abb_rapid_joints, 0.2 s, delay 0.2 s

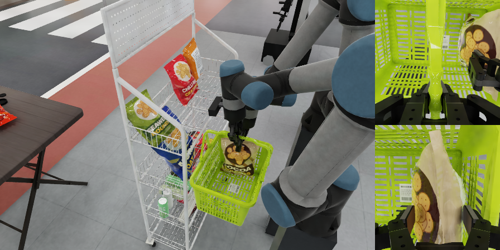R joints -163 -79 144 -159 -85 19, 297 1 869, 3 9 -100, -4 -99 -9, 55. L joints -223 -100 135 -117 -97 -43, 298 111 986, -18 0 -98, -1 -100 0, 6. Camera 186 848 1649, 30 -72 -63, -92 -38 0
T_ROB_R: MoveAbsJ [-162.7,-79.0,144.5,-158.9,-85.5,19.3], vmax, fine, tool0;
T_ROB_R: g_MoveTo 55.2;
T_ROB_L: MoveAbsJ [-223.3,-100.5,135.4,-117.4,-96.8,-42.7], vmax, fine, tool0;
T_ROB_L: g_MoveTo 6.4;

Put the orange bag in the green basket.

T_ROB_R: MoveAbsJ [-168.7,-92.8,145.1,-146.3,-79.6,13.4], vmax, fine, tool0;
T_ROB_R: g_MoveTo 55.7;
T_ROB_L: g_MoveTo 0.3;
